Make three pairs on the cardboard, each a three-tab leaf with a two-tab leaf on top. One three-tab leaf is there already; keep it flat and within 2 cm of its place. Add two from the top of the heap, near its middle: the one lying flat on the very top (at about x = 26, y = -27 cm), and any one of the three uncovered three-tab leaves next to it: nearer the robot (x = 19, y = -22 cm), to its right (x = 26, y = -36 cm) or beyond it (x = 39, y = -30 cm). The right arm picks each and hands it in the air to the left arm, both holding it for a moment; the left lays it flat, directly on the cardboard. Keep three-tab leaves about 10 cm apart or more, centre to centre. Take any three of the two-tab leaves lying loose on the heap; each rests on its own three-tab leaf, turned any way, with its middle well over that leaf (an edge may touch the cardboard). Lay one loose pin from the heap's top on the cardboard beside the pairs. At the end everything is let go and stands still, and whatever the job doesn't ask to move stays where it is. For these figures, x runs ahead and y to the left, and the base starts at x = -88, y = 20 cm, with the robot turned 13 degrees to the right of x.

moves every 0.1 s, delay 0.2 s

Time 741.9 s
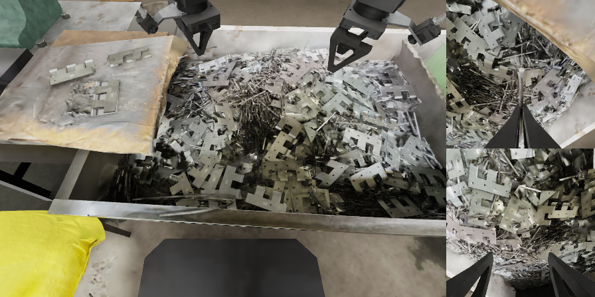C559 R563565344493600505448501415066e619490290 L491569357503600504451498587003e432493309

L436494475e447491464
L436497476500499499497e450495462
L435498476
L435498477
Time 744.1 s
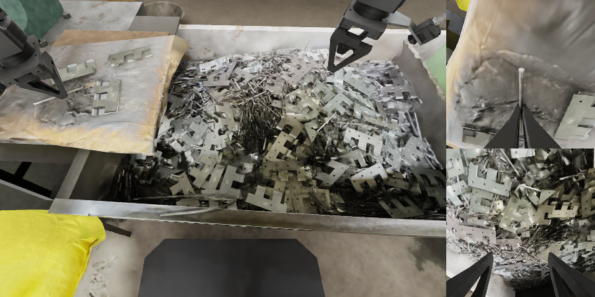C559 R563565344493600505448501415066e619490290 L418575331508600505450500587003e380499266

hold
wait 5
L500500500499500500514
L500500500500500500512
L500500501500500500510
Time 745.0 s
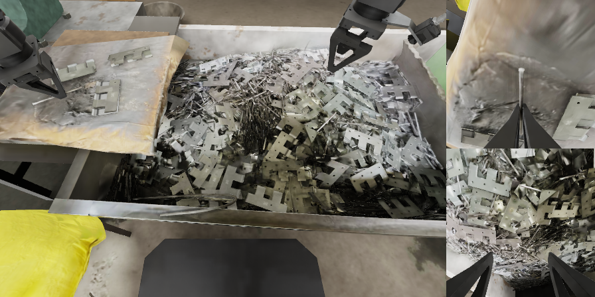C559 R563565344493600505448501415066e619490290 L418575331508600505450500586004e380499266

L501499500
hold
hold
L501492500500500500511
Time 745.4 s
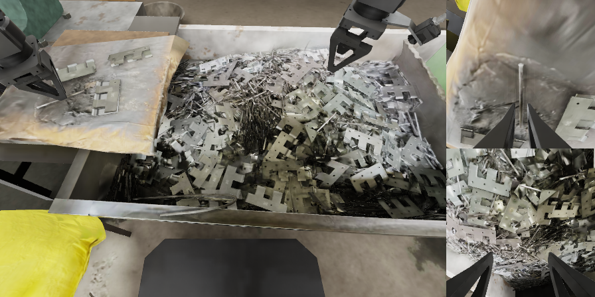C559 R563565344493600505448501415066e619490290 L418575331508600505450500586014e380498266

L501484500500500500511
L503472499501500499506
L503466498
L503466493
L507466488
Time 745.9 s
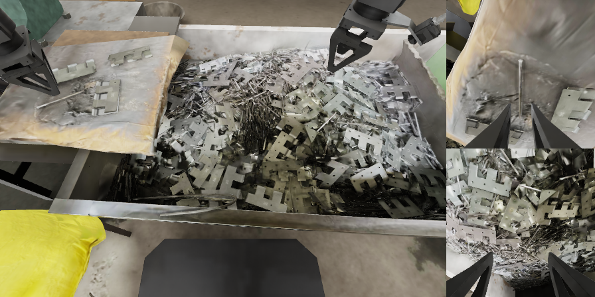C559 R563565344493600505448501415066e619490290 L417569331506600504448500586024e380497264

L509471486
L509476487
L508483488
L507486491
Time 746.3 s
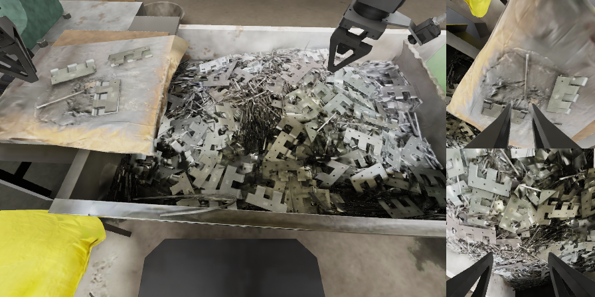C559 R563565344493600505448501415066e619490290 L417559327507600504448500585024e378494259

L506491495
L506494498
L505495498
L504495498
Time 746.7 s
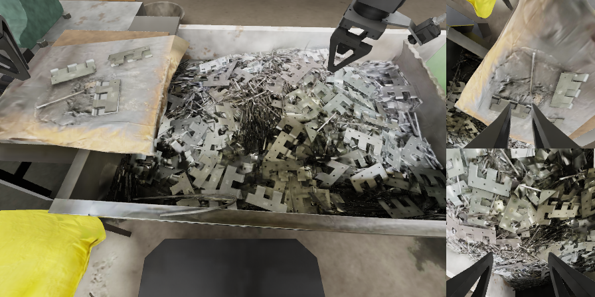C559 R563565344493600505448501415066e619490290 L418556324507600504448500585024e377494256

L504495498
L504495498
L503497499
L502498499
hold
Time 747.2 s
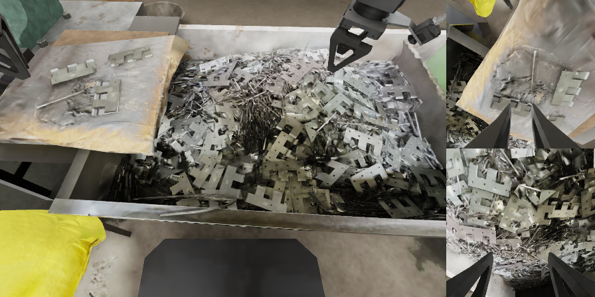C559 R563565344493600505448501415066e619490290 L418555324507600505449500586024e377494256

hold
hold
hold
hold
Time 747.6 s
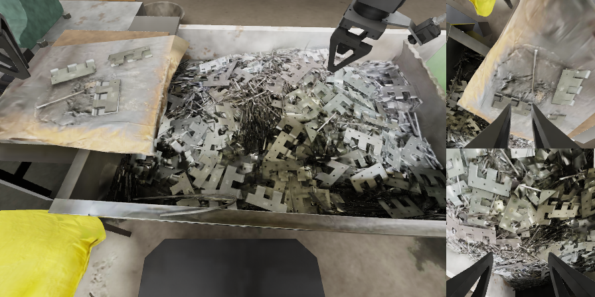C559 R563565344493600505448501415066e619490290 L419555324508600505449500586024e377494256

hold
hold
hold
hold
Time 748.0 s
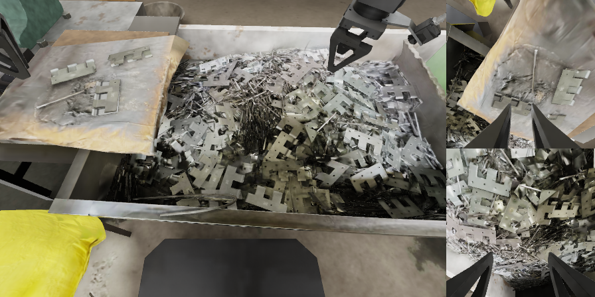C559 R563565344493600505448501415066e619490290 L419555324508600505449500586024e377494256

hold
hold
hold
hold
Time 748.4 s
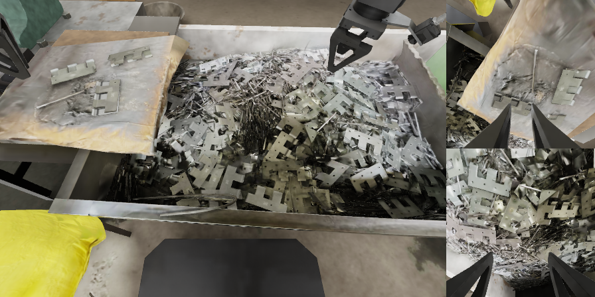C559 R563565344493600505448501415066e619490290 L419554324508600505449500586024e377494256

hold
hold
hold
hold
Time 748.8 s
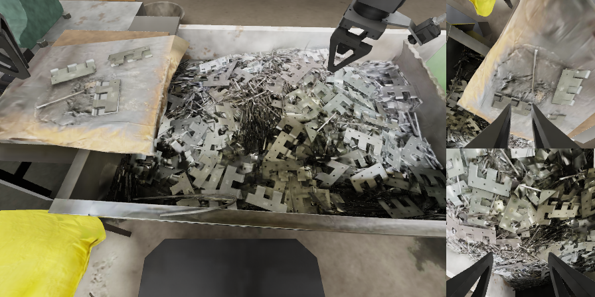C559 R563565344493600505448501415066e619490290 L419554324508600505449500586024e377494256

done
